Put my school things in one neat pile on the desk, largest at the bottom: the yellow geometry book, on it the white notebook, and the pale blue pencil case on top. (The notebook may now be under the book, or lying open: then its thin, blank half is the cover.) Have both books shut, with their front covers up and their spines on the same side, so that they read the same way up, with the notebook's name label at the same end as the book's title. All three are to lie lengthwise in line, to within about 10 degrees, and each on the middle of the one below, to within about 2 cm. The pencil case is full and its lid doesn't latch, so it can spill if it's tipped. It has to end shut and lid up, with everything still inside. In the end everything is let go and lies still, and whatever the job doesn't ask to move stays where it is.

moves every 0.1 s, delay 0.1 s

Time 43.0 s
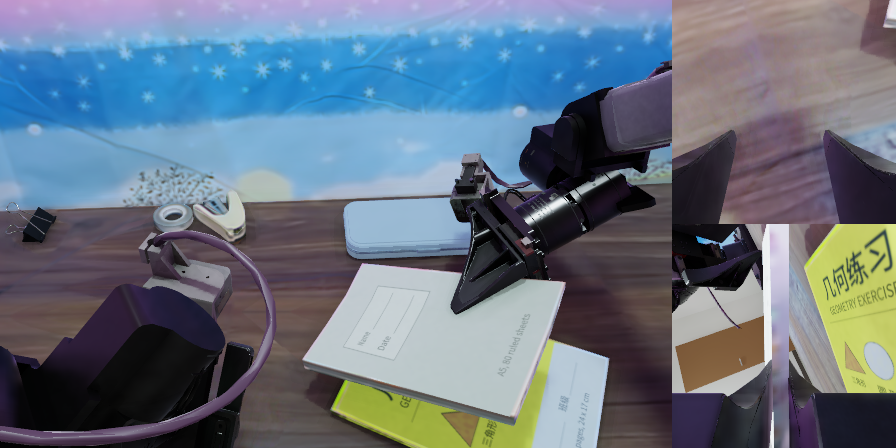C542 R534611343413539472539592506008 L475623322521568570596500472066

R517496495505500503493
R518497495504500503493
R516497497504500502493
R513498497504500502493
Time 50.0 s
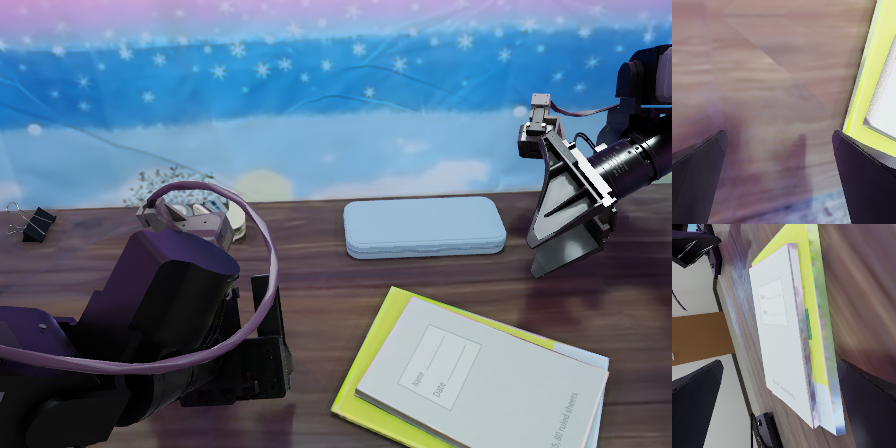C542 R558613364414545477534585540087 L486621336528562574595469490080

R502505520523487499500 L522499529494486477500
R501505521524487499500 L522499529494486477500
R501505521523487499500 L522499529494486477500
R501505522523487499500 L521500529494486476500
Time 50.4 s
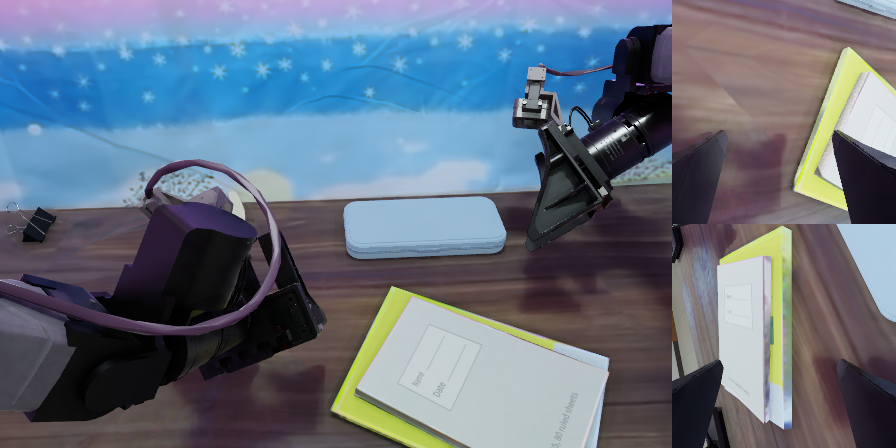C542 R559614372417551479528572563087 L494620346532556576585448504080

R500506522523486499500 L520500530494485476500
R500506521523486499500 L520500530494485477500
R500507521523486499500 L520500531494485477500
R500508522524487499500 L519500532494485476500
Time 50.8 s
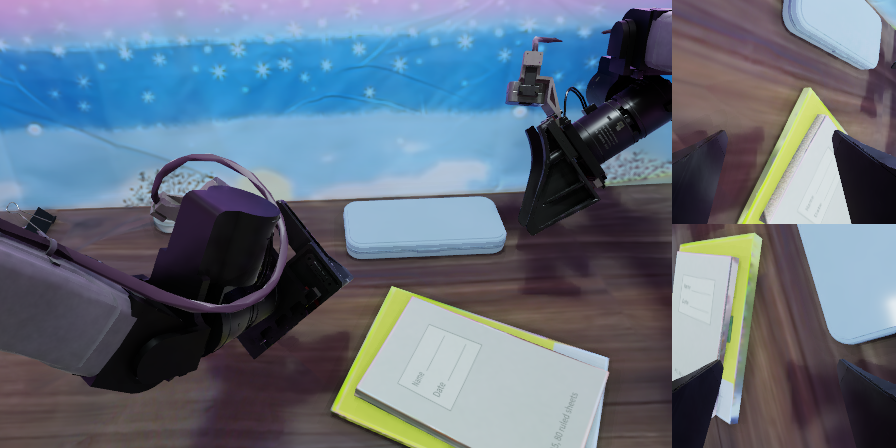C542 R560615380419556482519554582087 L502618356534551579569429516080

R500509523524487499500 L518500532494485476500
R500508524524487499500 L518501531494484476500
R499509522522488499500 L516501530494485478500
R498509519519489499500 L512502527494486481500
